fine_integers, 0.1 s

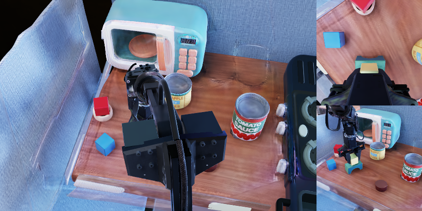R 323 128 59, 1 1 -100, 88 -48 0, 28. Camera -108 13 730, 58 12 -80, 21 -98 0
32313,12764,5862,-27022,-15987,-164,2842

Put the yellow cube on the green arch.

32517,12709,5240,-27010,-15956,137,0
